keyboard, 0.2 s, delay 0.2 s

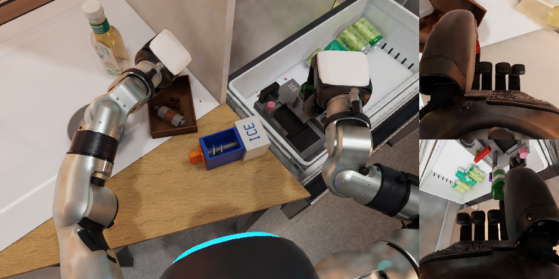R 207 503 347, -36 79 50, 14 -48 87, 11, tips -62 88 181, -68 116 186, -56 85 122, -74 95 117, -93 101 109. L -104 556 414, -9 92 37, -70 21 -69, 24, tips -25 -74 195, -26 -119 200, -29 -83 134, -49 -88 131, -70 -93 128. Camera 630, 0 91 41, 100 0 0

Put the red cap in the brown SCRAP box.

R> d35 f3 w16 k4 e12 j5 x11 L> x17
